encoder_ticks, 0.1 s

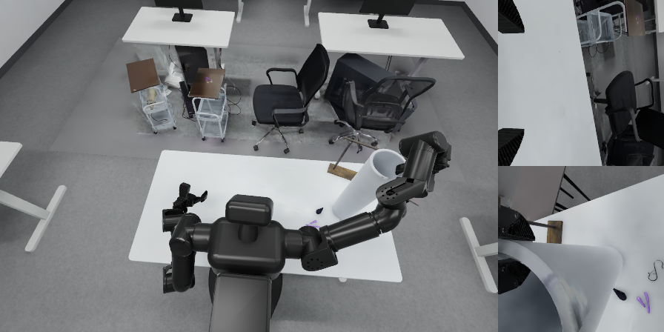R joints -155 -56 161 -49 119 -79 -64, 378 -687 555, 24 -3 -97, 24 97 3, 20. L joints 28 7 22 -131 -3 40 -37, 381 324 204, 80 -23 -56, -28 -96 -1, 105. Camera -184 -8 1488, 50 3 -86, 7 -100 1
289,1414,3880,1495,3396,1151,1316,20,2368,2128,2301,559,2018,2499,1627,105

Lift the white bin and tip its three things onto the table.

288,1413,3879,1494,3396,1151,1317,0,2368,2128,2301,559,2018,2499,1627,105
